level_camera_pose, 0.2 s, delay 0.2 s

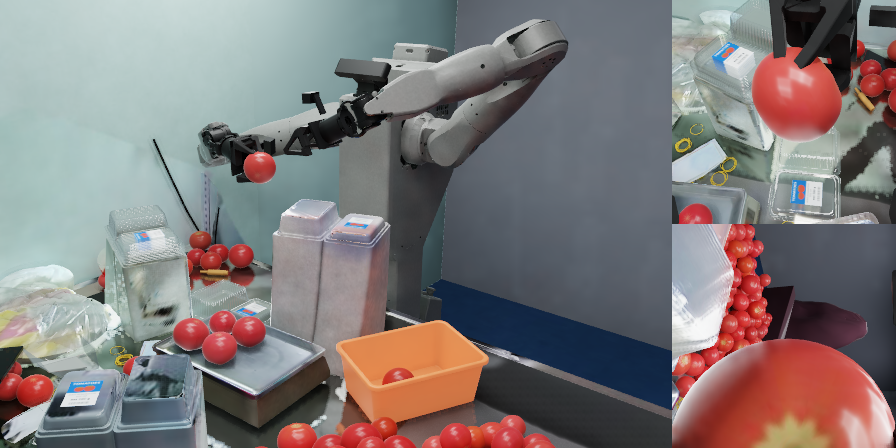R -195 446 1640, 62 19 -76, 2 -97 -23, 70. L -91 374 1571, -77 48 42, 50 4 86, 89. Base. Head 0 54. Camera 913, 0 34 94, 100 0 0
R451611660562519424502403477070 L477594643423548542550504586089 B500500500 E500500

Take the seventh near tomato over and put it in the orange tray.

R453609658563518424502402479059 L475594644423547543550503587090
